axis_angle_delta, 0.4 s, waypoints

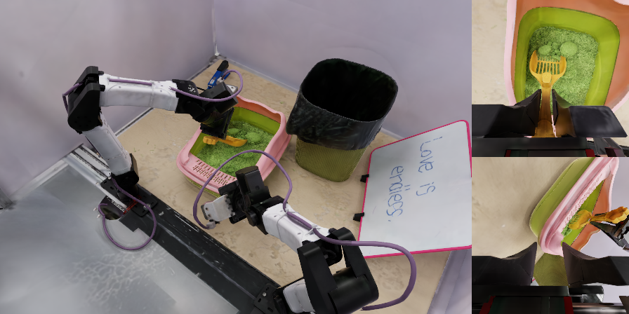R 185 -13 96, 28 66 -70, 28 64 71, 52. L 295 161 130, 61 11 -78, 23 -97 4, 24. Camera -272 -337 938, 50 39 -78, 61 -79 0

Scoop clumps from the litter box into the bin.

right gripper: 4.6
left position: 1.6 -0.4 0.0; rotation: 0.38 -0.33 0.87 1.2; gripper: 0.0
